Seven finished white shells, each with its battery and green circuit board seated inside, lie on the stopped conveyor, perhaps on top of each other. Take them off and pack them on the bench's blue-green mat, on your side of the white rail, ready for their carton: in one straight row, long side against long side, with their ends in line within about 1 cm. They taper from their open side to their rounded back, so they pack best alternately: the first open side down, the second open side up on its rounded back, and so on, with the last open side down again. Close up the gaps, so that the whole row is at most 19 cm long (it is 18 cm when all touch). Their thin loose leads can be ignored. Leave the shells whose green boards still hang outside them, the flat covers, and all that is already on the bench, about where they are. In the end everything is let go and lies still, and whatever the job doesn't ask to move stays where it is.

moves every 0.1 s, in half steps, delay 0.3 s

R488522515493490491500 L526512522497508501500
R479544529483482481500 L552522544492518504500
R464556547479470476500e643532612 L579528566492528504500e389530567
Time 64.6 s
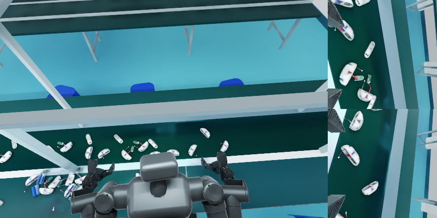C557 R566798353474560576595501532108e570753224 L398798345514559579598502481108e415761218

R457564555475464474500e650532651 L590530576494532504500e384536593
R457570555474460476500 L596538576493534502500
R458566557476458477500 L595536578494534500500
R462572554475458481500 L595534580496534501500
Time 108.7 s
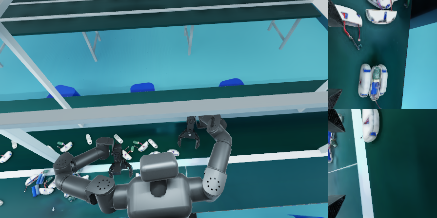C557 R536827368493581442599500487108e569730355 L424830321499589454401492488108e367740308

L601496574549496507500
L601500568545496503500
L602506566545496503500e564564542
L598514564545496505500e576572542
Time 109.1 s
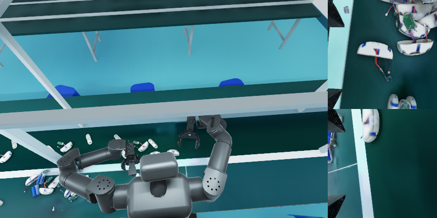C557 R536827368493581442599500487108e569730355 L443829340493599490402491481108e372745315

L601518561544496503500
L583526555539496503500
L569532544533498503500
L543536528522498504500
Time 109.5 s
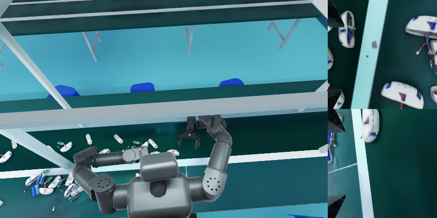C557 R536827368493581442599500487108e569730355 L465831358489595529403497474108e387757323

L524538515516498503500
L508524507508498503500
L504510495
hold
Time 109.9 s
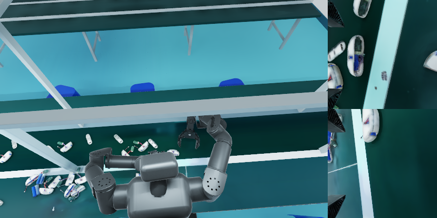C557 R536827368493581442599500487108e569730355 L473837364487589545404500472108e397764326

hold
L500526506
L498552512501500498500
L492556510
L494548506
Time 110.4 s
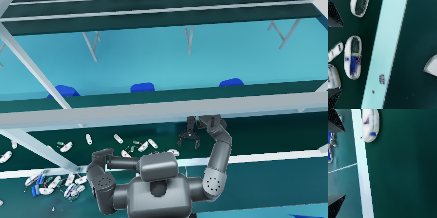C557 R536827368493581442599500487108e569730355 L474839365487588545404500472108e398766325

L499530504
L497520501
L499510502500500500473
L500504500500500500473
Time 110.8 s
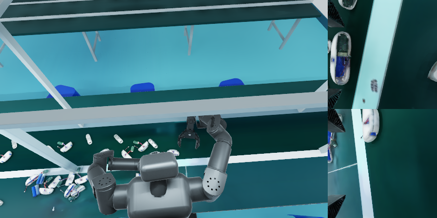C557 R536827368493581442599500487108e569730355 L473848367487589545404501472108e399768324

L501502498500502500478
L501502498499500502486
L501502498500500500486
L501502498500500500486
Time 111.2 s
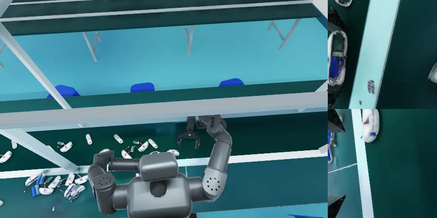C557 R536827368493581442599500487108e569730355 L473849367488589545404501472096e400768324

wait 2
R471494505 L501486498
R442490507 L501472498
R409508510 L499444502
R396528512 L498422506
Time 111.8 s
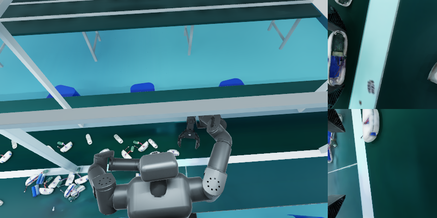C557 R534827368492581442599499486108e566731356 L473849367487589545404500472096e399768324

R405540505 L482424491488502498490
R421544502 L464436470472504496490
R448540498 L431444454461504497490
R465536492 L419450440457506495490
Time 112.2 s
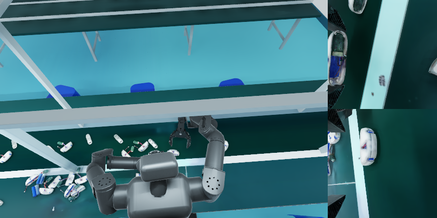C557 R514831371493581442599500487108e554736357 L471836363488592537404498473096e393761325

R484520497 L409462434455504495490
R492506497 L410468432453504494490
R496500501 L405474432453506494490
L406480435455506495490
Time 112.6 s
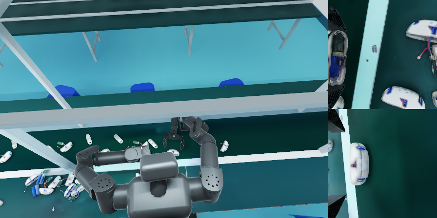C557 R508837370493581442599499487108e547743356 L457830349492599507403494478096e381751321

L403486432453504494490
R496498499 L405490428453504494490
L403494427453502494490
L404498424451502493490
